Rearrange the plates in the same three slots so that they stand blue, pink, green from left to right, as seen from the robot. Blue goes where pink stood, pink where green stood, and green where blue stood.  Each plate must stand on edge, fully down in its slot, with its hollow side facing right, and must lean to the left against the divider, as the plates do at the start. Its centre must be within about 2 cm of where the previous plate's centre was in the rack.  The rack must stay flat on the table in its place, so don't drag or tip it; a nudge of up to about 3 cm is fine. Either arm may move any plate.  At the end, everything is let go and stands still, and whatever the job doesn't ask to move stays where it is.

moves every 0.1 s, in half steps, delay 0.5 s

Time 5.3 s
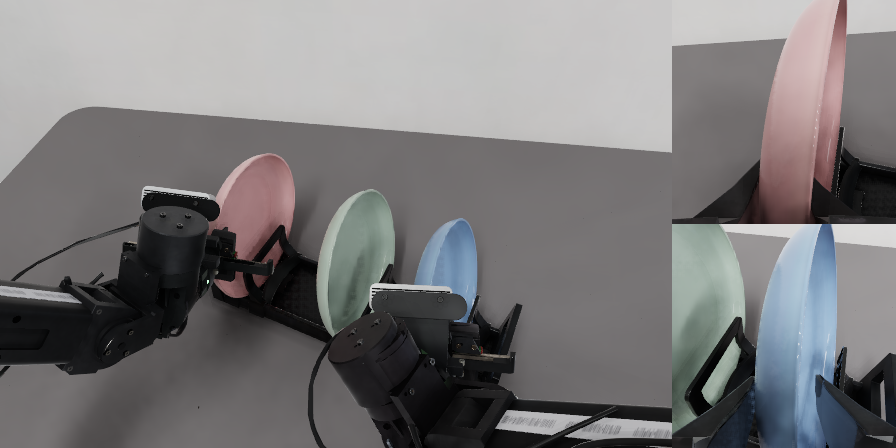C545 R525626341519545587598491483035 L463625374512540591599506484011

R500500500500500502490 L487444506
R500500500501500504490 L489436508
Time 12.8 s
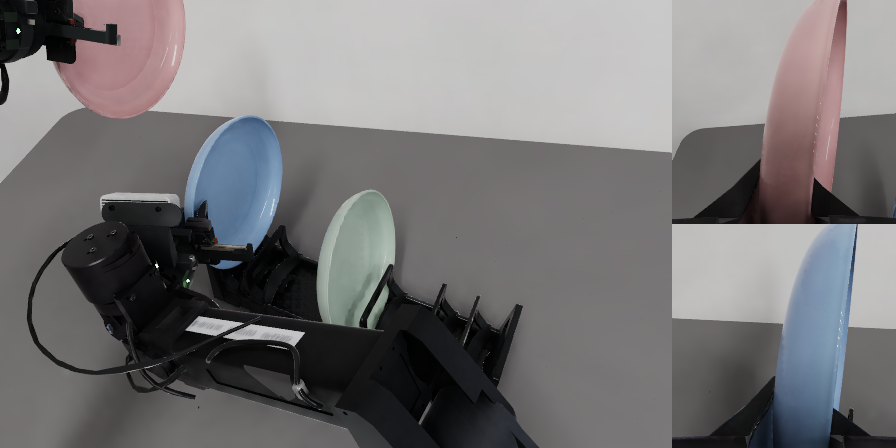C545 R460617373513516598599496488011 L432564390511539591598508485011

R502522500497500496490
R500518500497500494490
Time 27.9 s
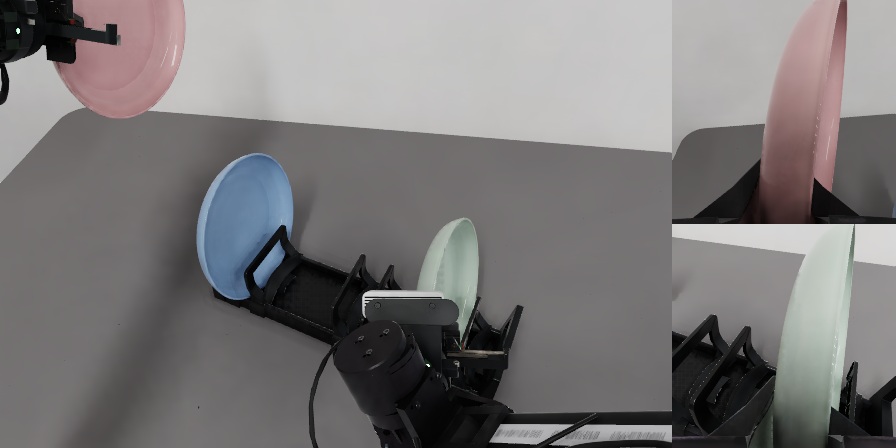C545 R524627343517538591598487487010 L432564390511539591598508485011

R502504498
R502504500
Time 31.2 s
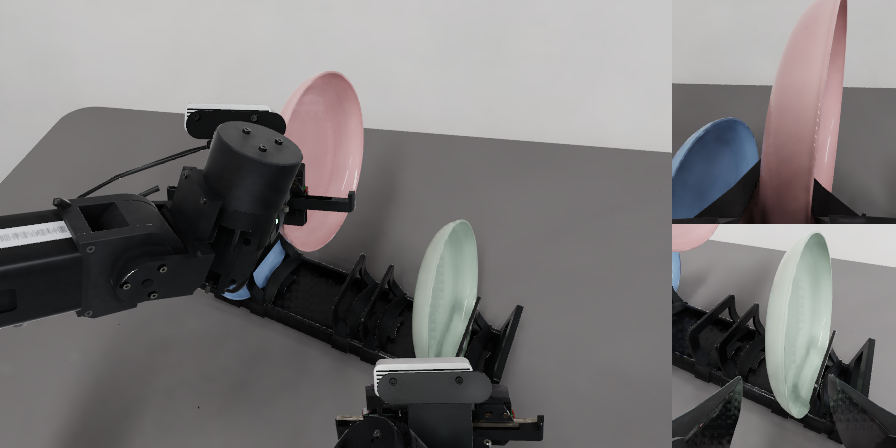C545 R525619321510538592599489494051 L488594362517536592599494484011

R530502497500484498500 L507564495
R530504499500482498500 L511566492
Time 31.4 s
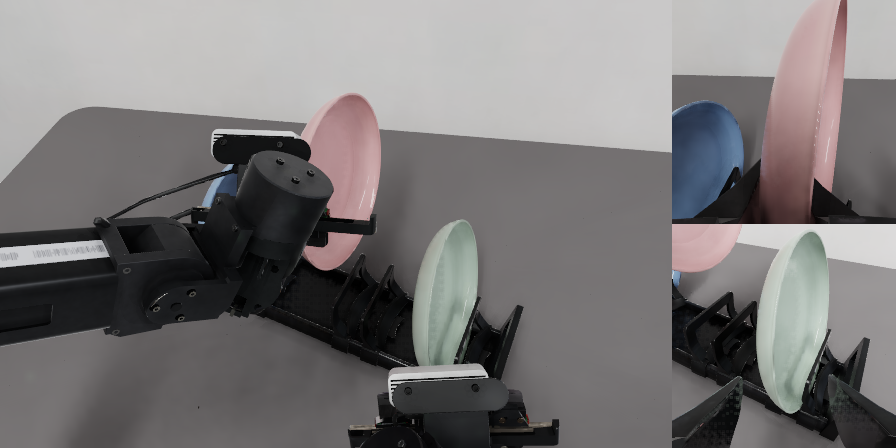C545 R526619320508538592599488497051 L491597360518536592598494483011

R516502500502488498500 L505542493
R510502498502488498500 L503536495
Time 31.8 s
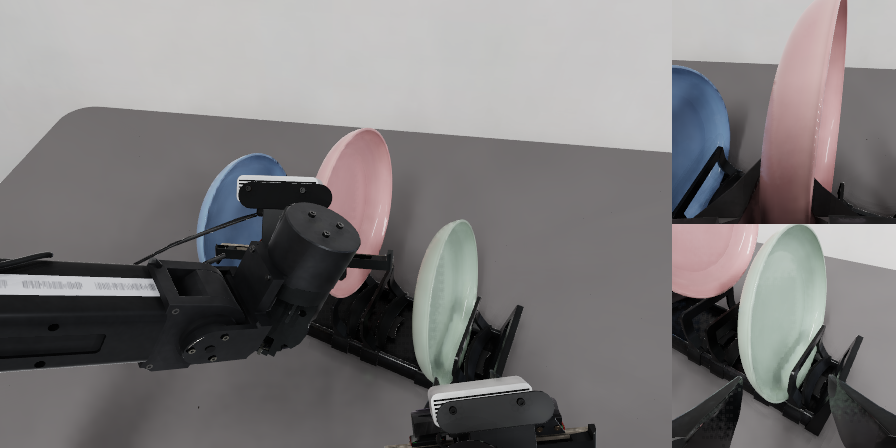C545 R532620318500539592599488505051 L495609358517536592599493484011

R508502499500492498500 L497534494
R502502498500494498500 L497524496
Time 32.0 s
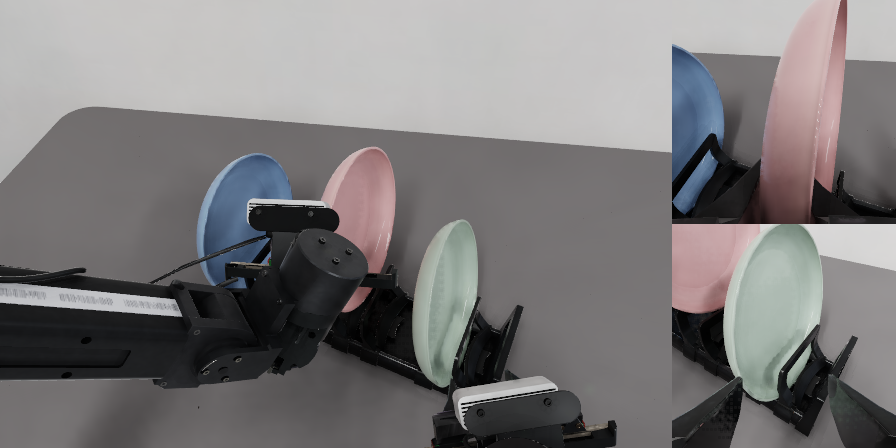C545 R535620318496538592599489509051 L497614358517536592599493484011

L498524498500496498491
L495528497
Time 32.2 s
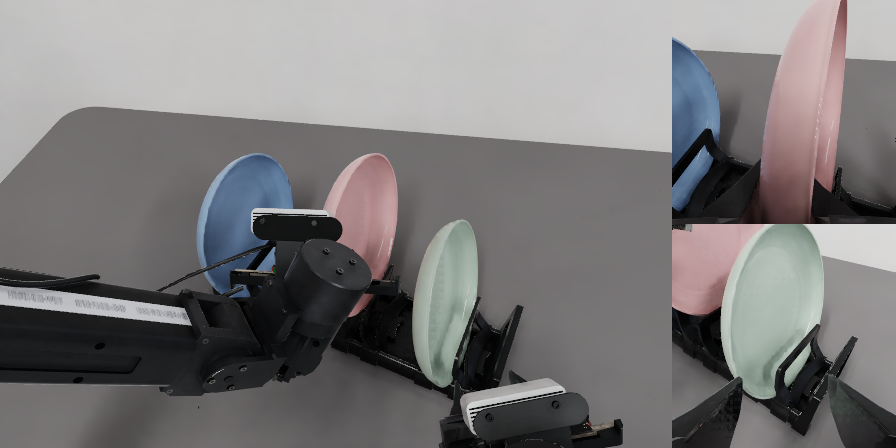C545 R537621318493538592599489512051 L498618358517536592599492485011

L495524497498498500491
L493522497498498500491
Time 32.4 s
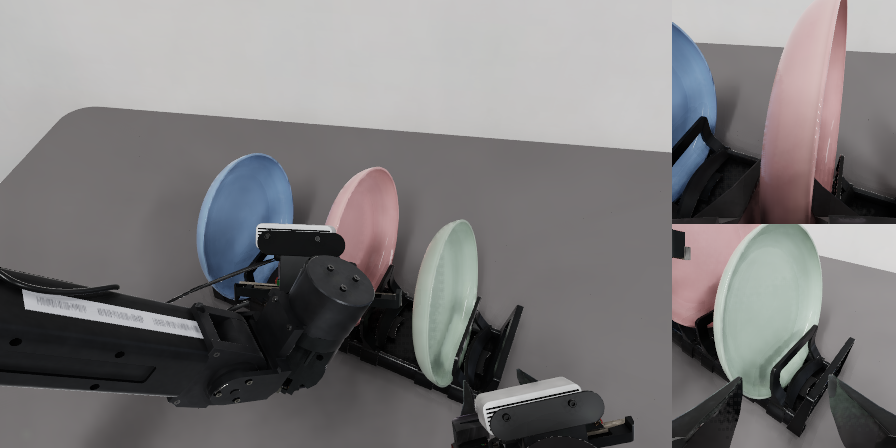C545 R538621318491538592598489514051 L498621357517536592598492485011

L495522497498498498491
L495526497
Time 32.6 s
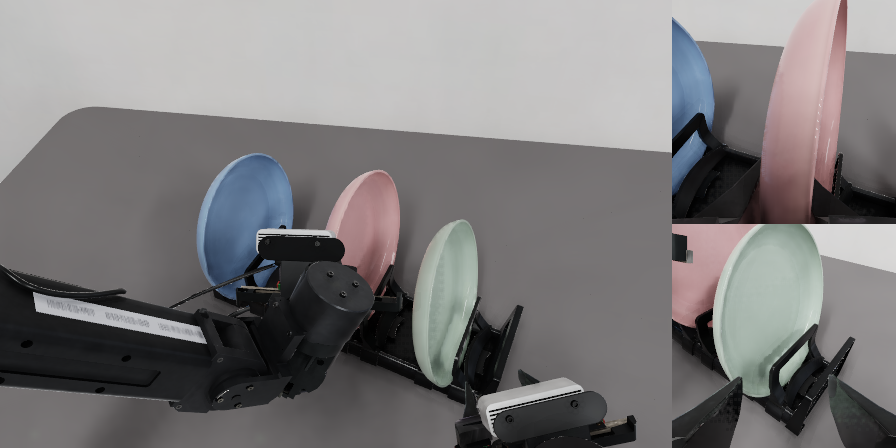C545 R538621318490538592598489515051 L499622357518535592598491485011

L495520497
L493514497
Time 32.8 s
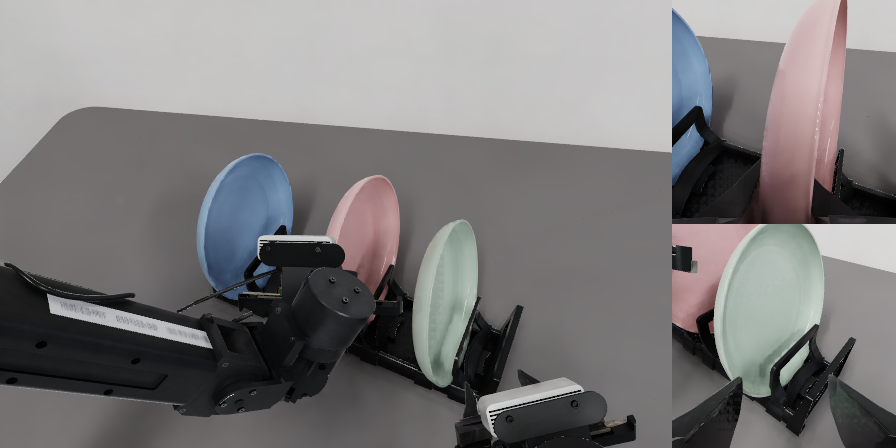C545 R538621318490538592598488516051 L499624357517536592598490485011

L493508497
L493508497
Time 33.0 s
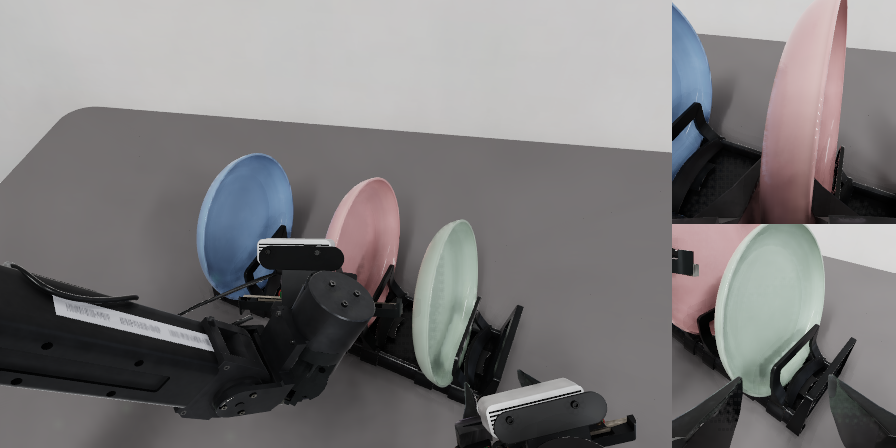C545 R538621318489538592598488516051 L499626357518536592598489486011

L493508497
L493510497
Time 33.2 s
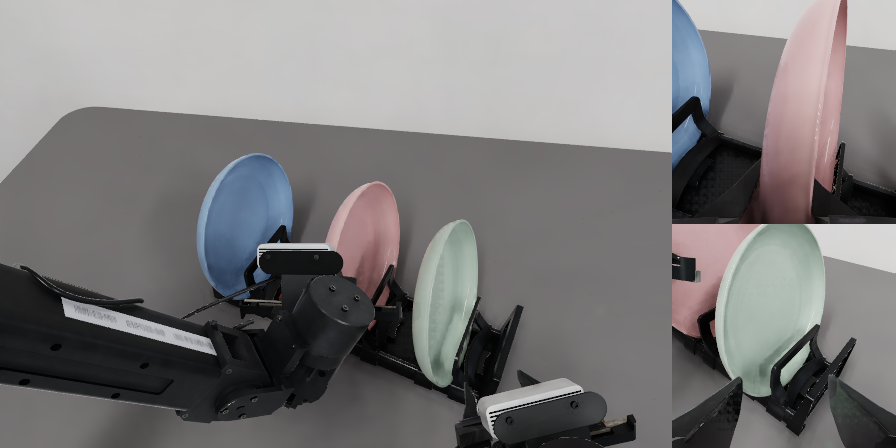C545 R538621318489538592598488516051 L499627357518536592598488486011

L496508499
L496506499
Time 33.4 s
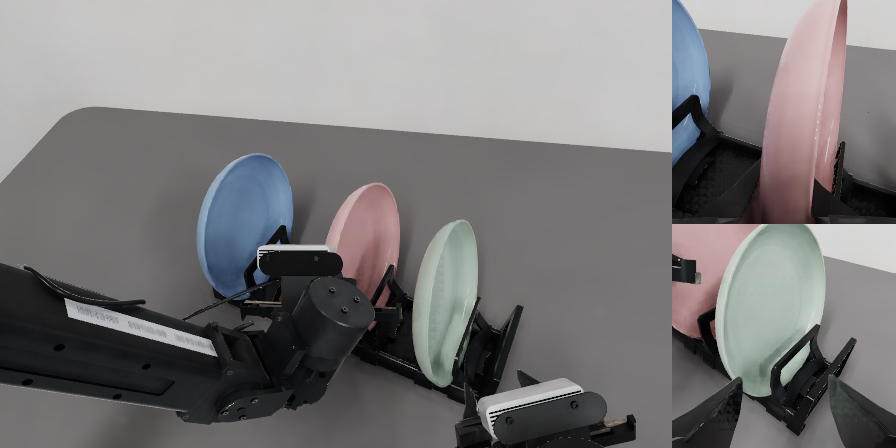C545 R538621318489538592598488516051 L499627357518536592598488486011

L496506499
L496506499
L496506499
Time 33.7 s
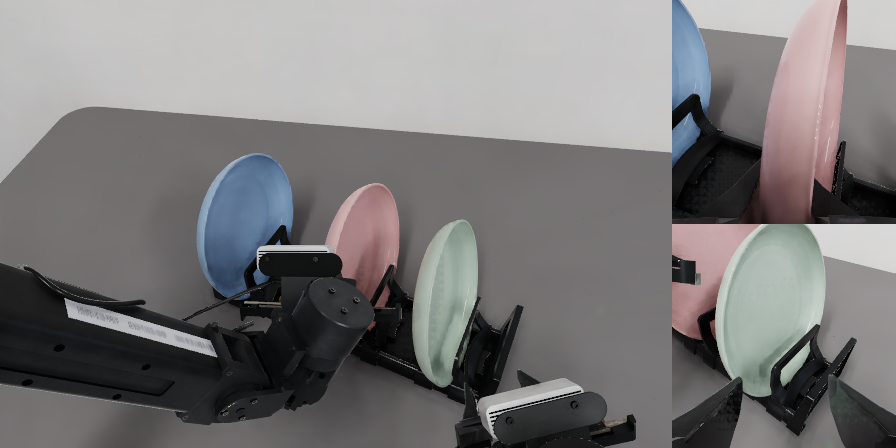C545 R538621318489538592598488516051 L499627357518536592598487486011

L496506499
L496506501
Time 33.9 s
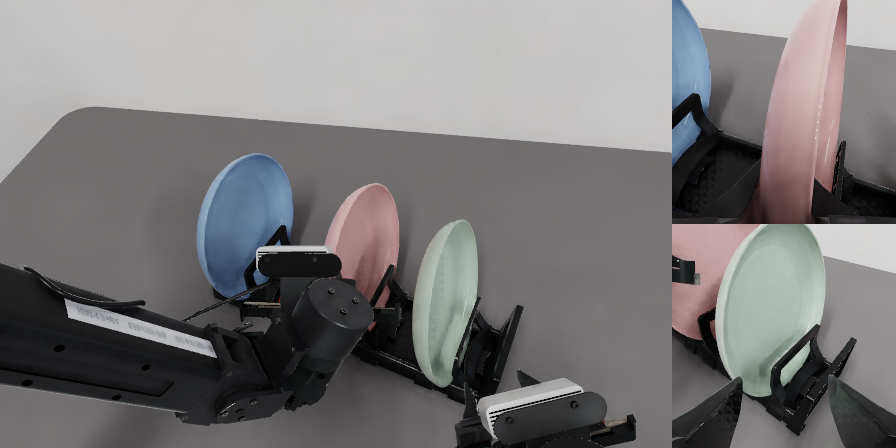C545 R538621318489538592598488516051 L499627357518536592598487486011

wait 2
L500500500500500500508
hold
L500500500500500500514
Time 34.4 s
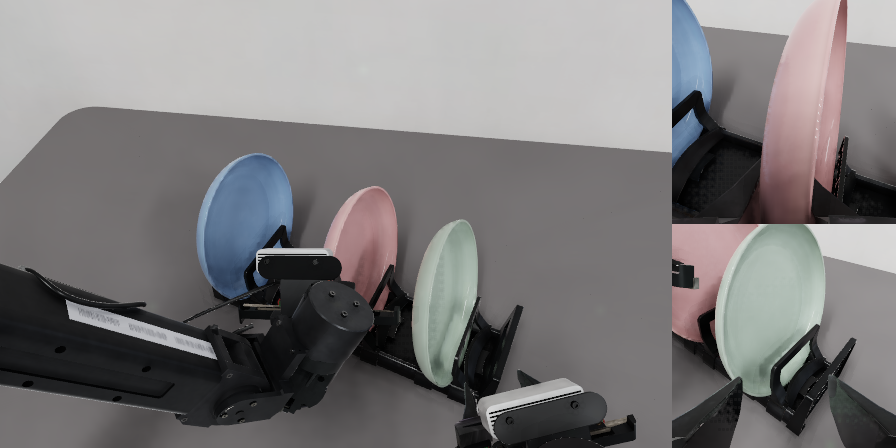C545 R538621318489538592598488516051 L498628356517536592598488486011

L500500500500500500513
L498496490500500498524
L499490482500500498517
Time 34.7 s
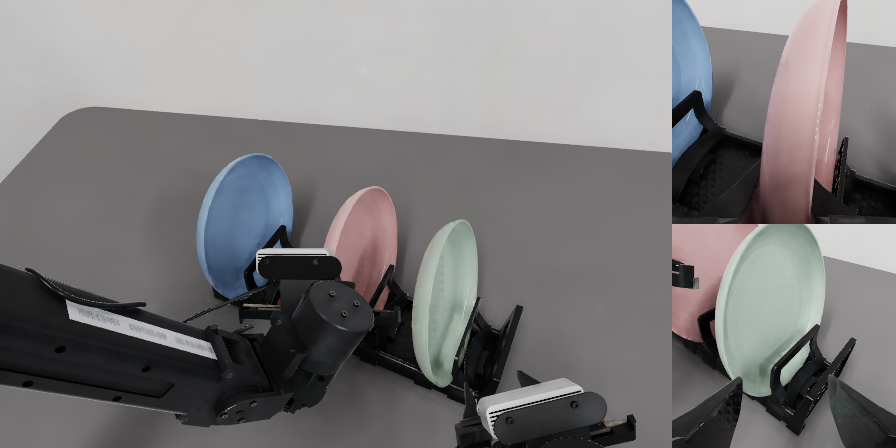C545 R538621318489538592598488516051 L498628356517536592598488486011

L495478456500500498520
L493470438499500496512
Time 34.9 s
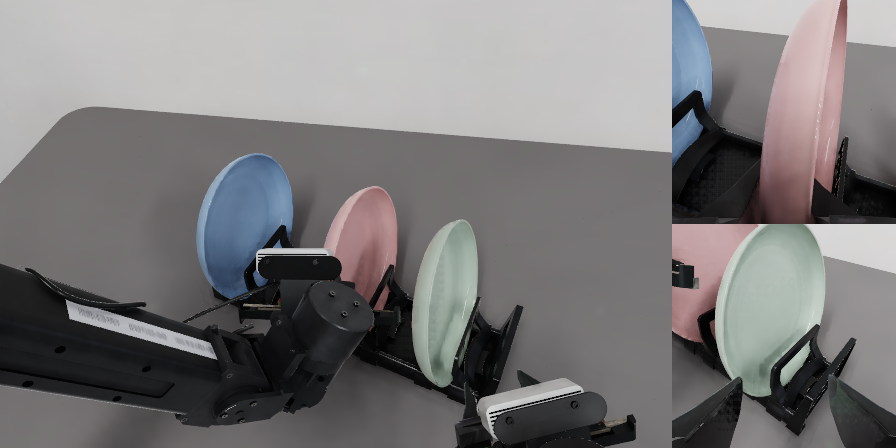C545 R538621318489538592598488516051 L498628357517536592598489486015

L495478452499500496507
L491478455499498496505
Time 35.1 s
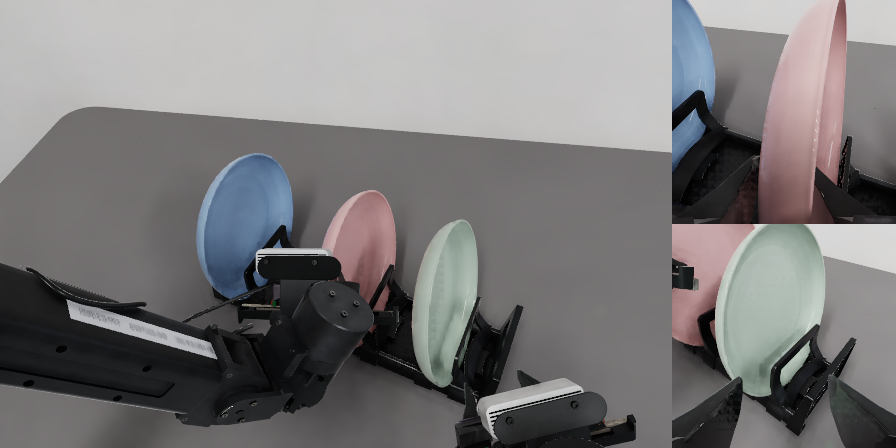C545 R538621318489538592598488516051 L498628356516537592599489487026

L488470445
L488462437
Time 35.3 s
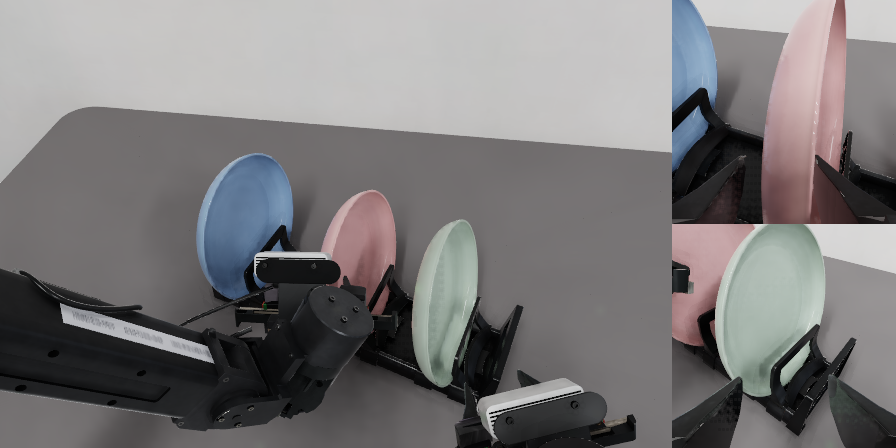C545 R538621318489538592598488516051 L497627354516537592599490487041

L487442441
L487420443
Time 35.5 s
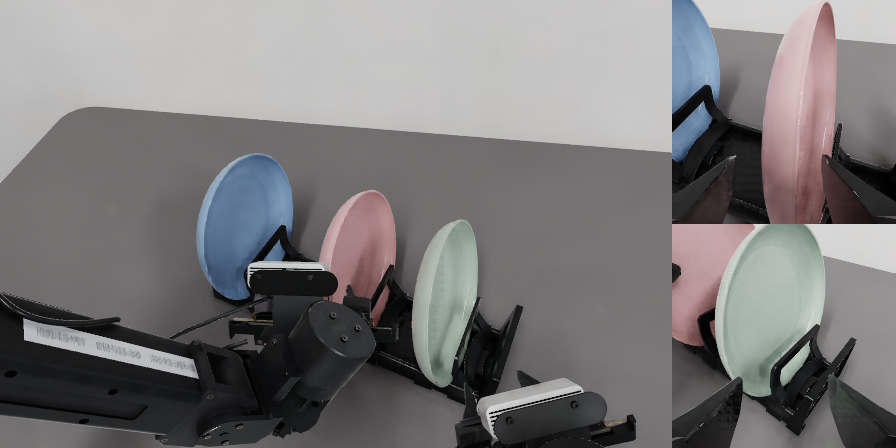C545 R538621318489538592598488516051 L497625349517537592598490486050

L492420459
L492442477
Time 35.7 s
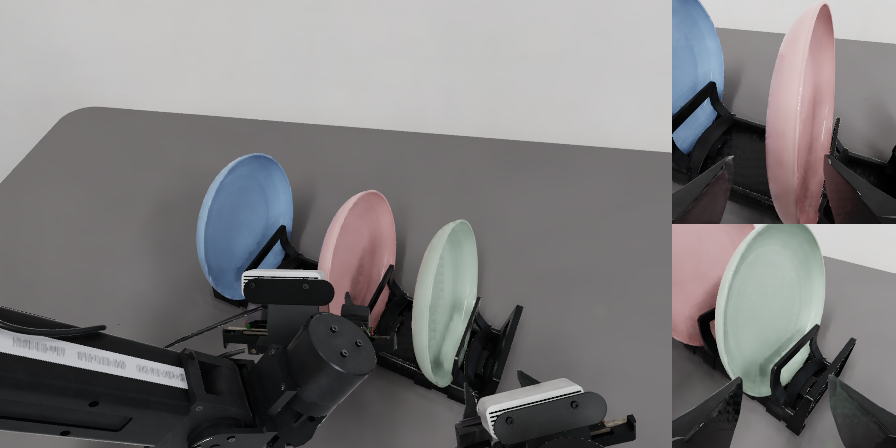C545 R538621318489538592598488516051 L496623344517537592599490486053

L495472491
L499484496
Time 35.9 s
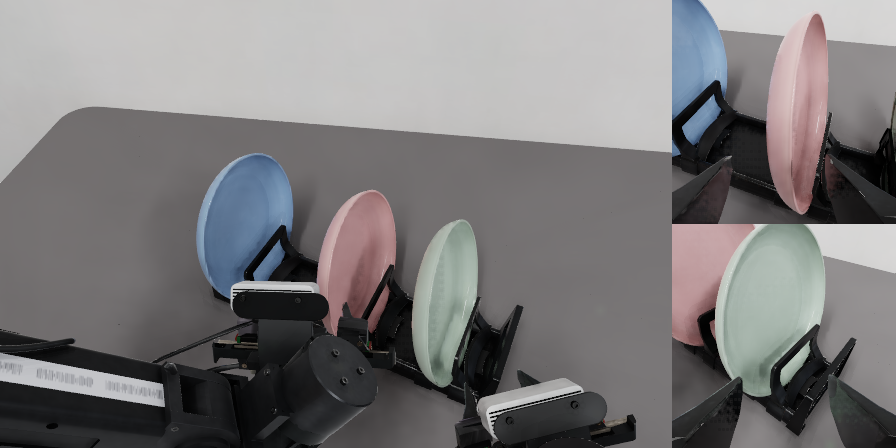C545 R538621318489538592598488516051 L494618337517537591599490486054

L502490498
L504490497
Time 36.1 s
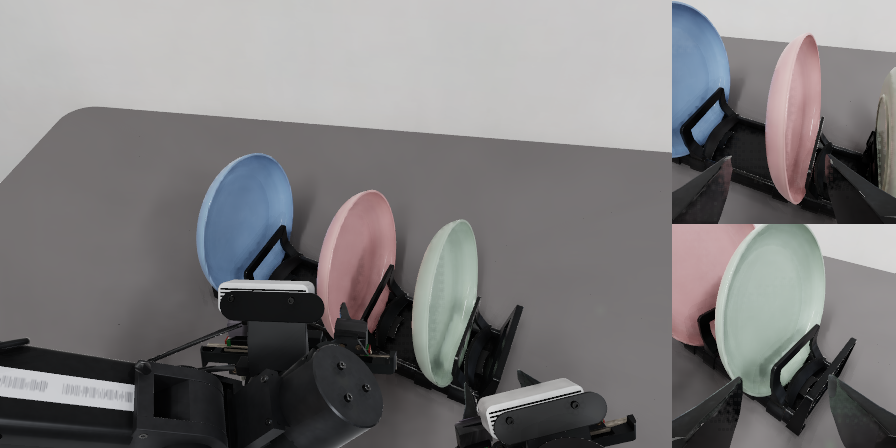C545 R538621318489538592598488516051 L494609333517536592598489486054

L504490497
L504490499
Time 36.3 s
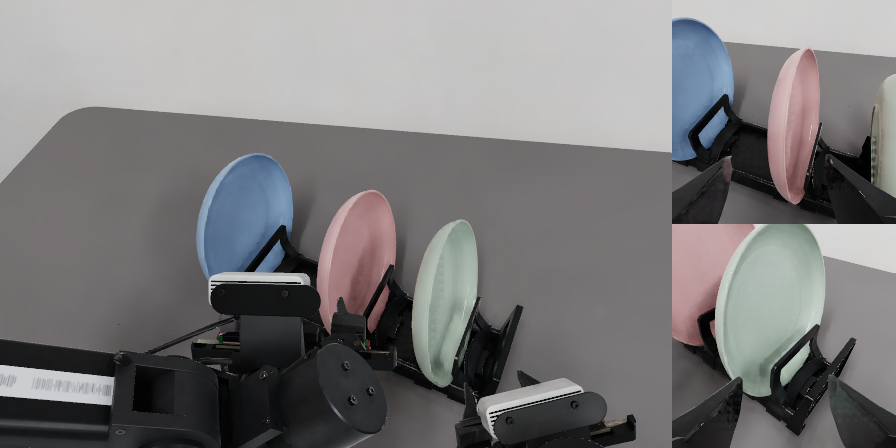C545 R538621318489538592598488516051 L493607332516536592599490487054

L502492500
L502494500
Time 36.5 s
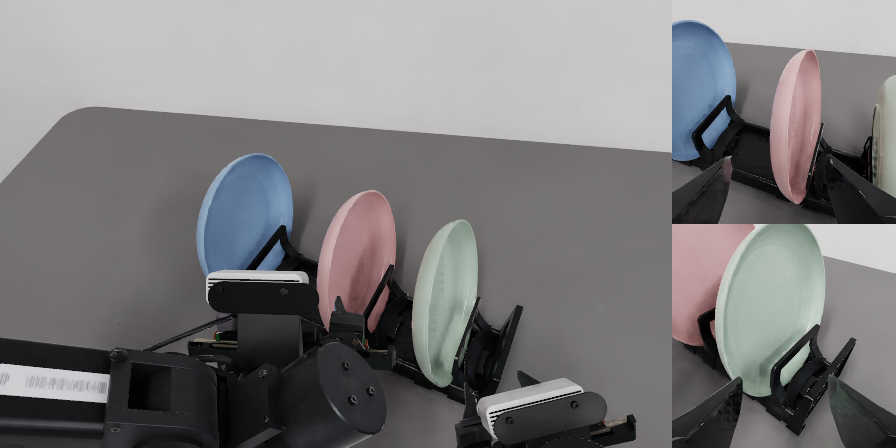C545 R538621318489538592598488516051 L493607332516537592599490487054

hold
hold
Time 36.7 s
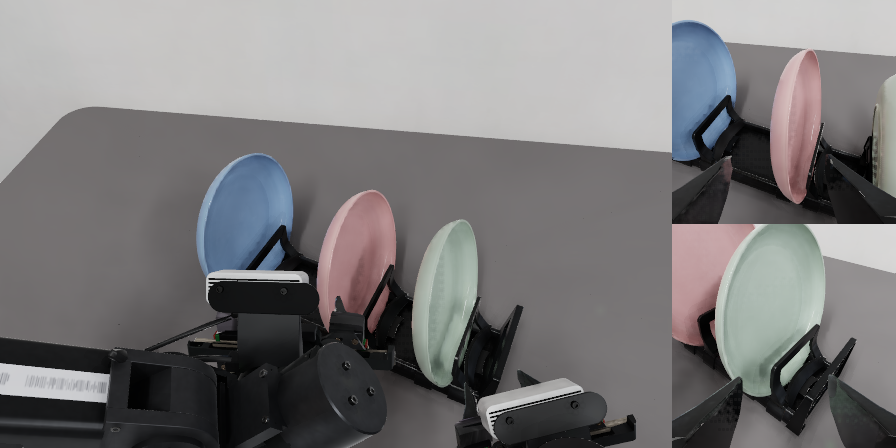C545 R538621318489538592598488516051 L493607332516537592599490487054

hold
hold
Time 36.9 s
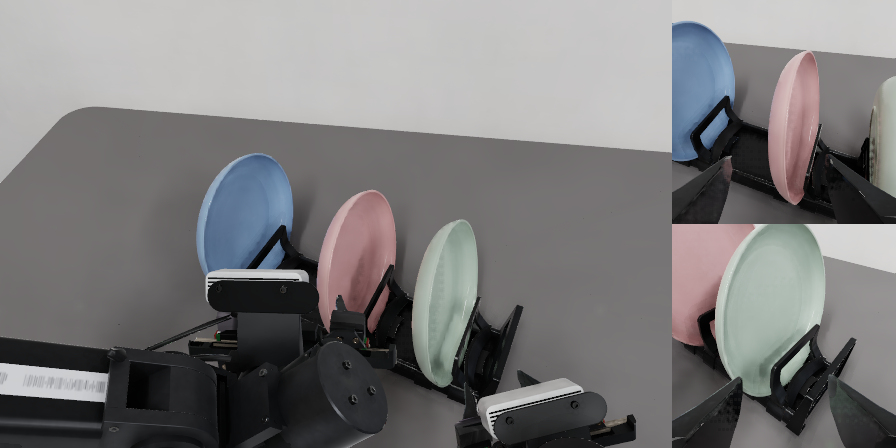C545 R538621318489538592598488516051 L493606332516536592599489487054

hold
hold
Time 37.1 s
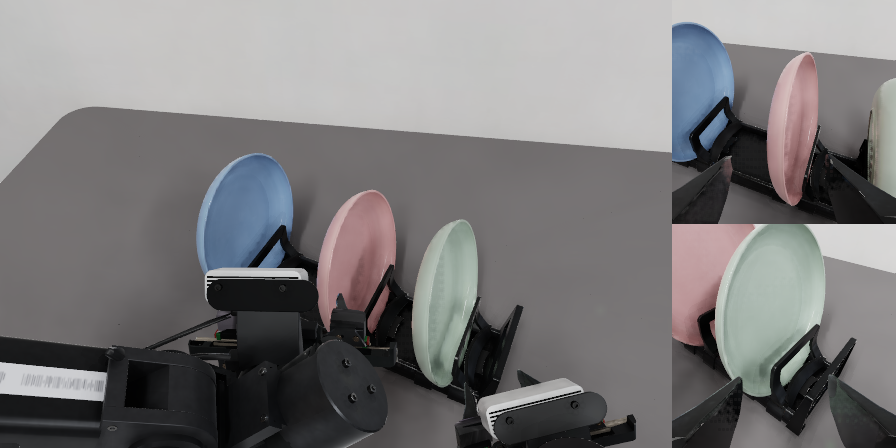C545 R538621318489538592598488516051 L493606332516536592598488487054

hold
hold
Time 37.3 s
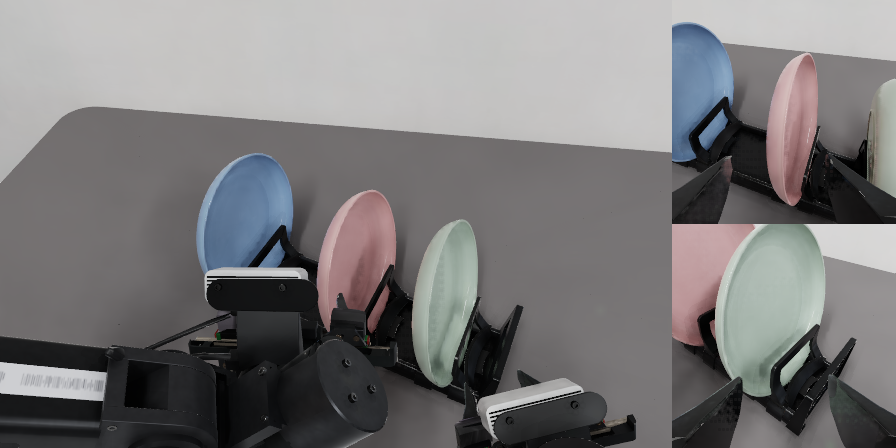C545 R538621318489538592598488516051 L493606332517536592598488487054

hold
hold
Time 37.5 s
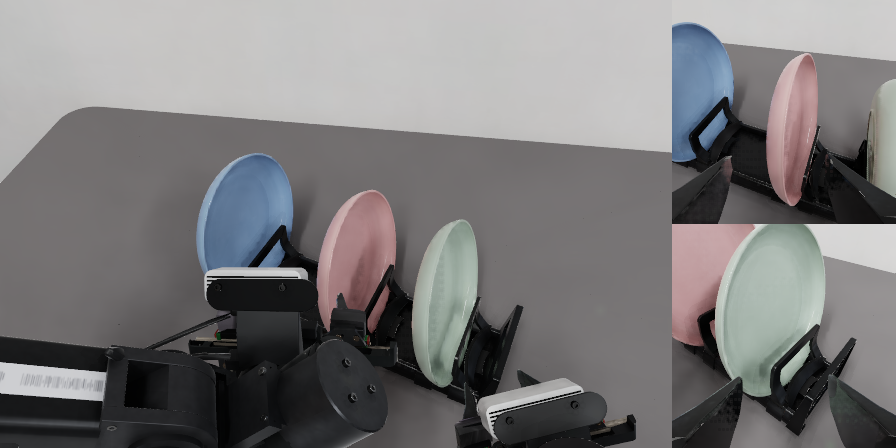C545 R538621318489538592598488516051 L493606332517536592598488487054

hold
hold
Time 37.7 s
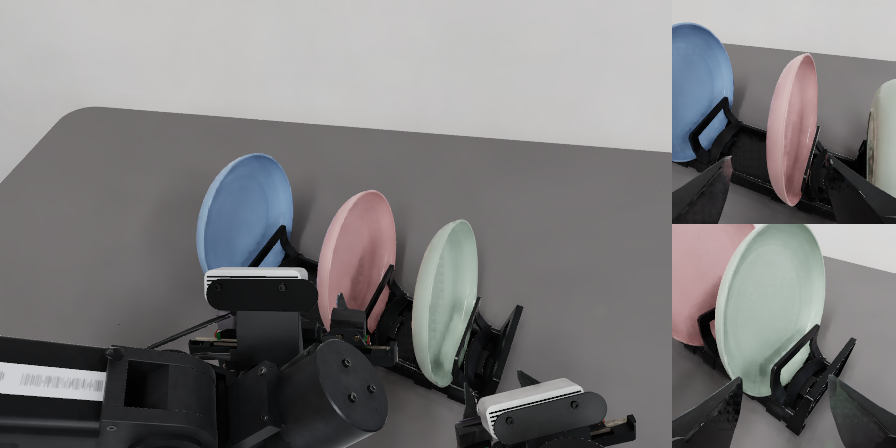C545 R538621318489538592598488516051 L493606332517536592598488487054

hold
hold
